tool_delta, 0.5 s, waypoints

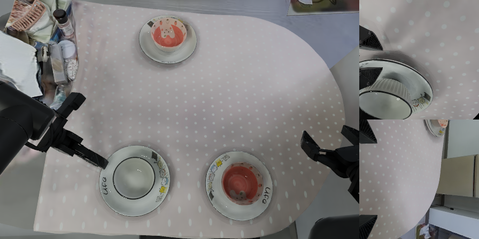R 439 683 235, -11 58 81, 99 -2 16, 108. L -169 835 158, 57 78 -26, 71 -63 -32, 31. Camera 878, 7 94 34, 100 -8 0

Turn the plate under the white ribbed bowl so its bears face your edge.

L501501519499500500469
